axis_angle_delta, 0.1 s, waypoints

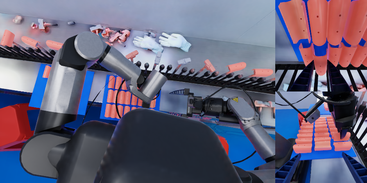R 241 -132 100, -8 91 -41, 100 9 -1, 99. L 318 4 58, 25 3 -97, -12 99 0, 30. Camera 122 20 864, 18 4 -98, 23 -97 0

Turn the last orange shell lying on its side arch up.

right position: 0.0 0.0 0.0; rotation: 0.95 -0.23 0.20 0.3; gripper: 10.0
left position: 0.0 0.0 -1.6; rotation: 0.24 0.90 -0.38 0.7; gripper: 2.6
